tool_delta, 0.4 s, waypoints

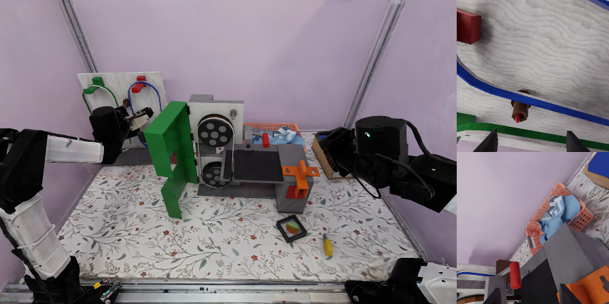R 250 352 458, -18 31 93, 56 81 -17, 49. L -378 408 710, -12 5 99, 29 96 -1, 62. Camera 647, -1 64 77, 100 1 0

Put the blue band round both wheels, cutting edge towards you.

R500500500500500500499 L551521484495488461493
